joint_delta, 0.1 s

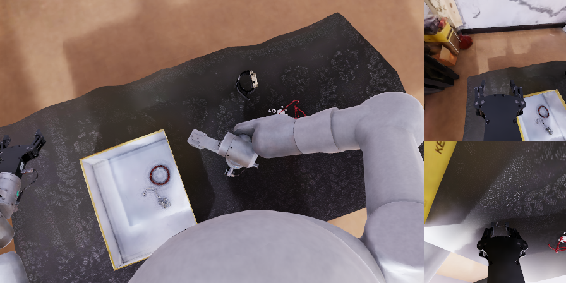R joints 47 24 -110 -77 93 43 -31, 259 -115 14, -1 -1 -100, 70 -72 0, 32. L joints 17 33 -12 -104 -26 39 -16, 456 365 265, 78 -15 -60, -17 -99 2, 69. Camera 142 -6 1194, 17 -6 -98, -32 -95 0

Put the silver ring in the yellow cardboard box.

R498495499507498499503499
